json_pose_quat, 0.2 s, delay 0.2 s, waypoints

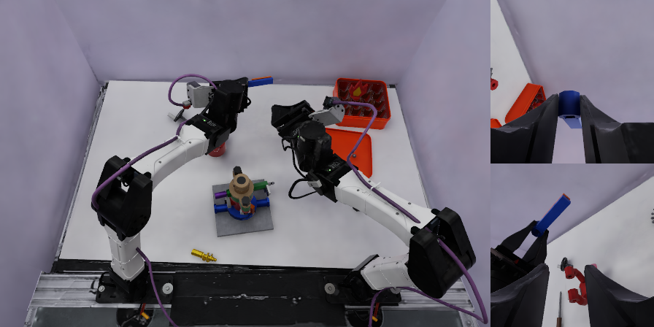R 392 -85 289, 99 13 -11, 0 -66 -75, 34. L 502 18 277, 96 -3 -27, 27 -4 96, 20. Camera -166 15 965, 51 0 -86, 0 -100 0
{"right": {"position": [0.392, -0.085, 0.289], "rotation": [0.317, -0.695, 0.265, -0.588], "gripper": 0.034}, "left": {"position": [0.502, 0.018, 0.277], "rotation": [0.427, 0.580, 0.548, 0.426], "gripper": 0.020}}

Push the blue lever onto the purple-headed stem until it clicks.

{"right": {"position": [0.409, -0.115, 0.314], "rotation": [0.344, -0.604, 0.371, -0.616], "gripper": 0.035}, "left": {"position": [0.482, -0.046, 0.315], "rotation": [0.516, 0.513, 0.519, 0.449], "gripper": 0.000}}
